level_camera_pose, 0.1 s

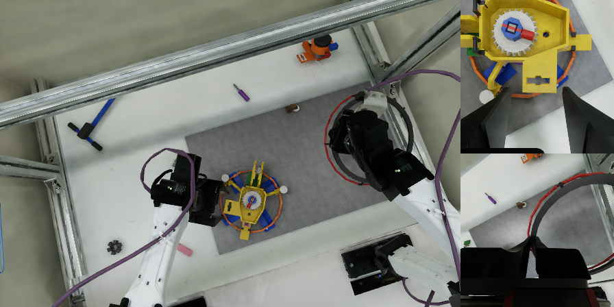R 272 786 208, -6 73 68, 98 17 -9, 12. L -25 858 25, 29 96 -3, -18 2 -98, 63. Camera 956, 0 98 19, 100 0 0
R568697302494573568598517491012 L494714256529596497482502402063

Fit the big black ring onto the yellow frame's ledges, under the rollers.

R564686297487567573598520498000 L494706255534594495481501402063
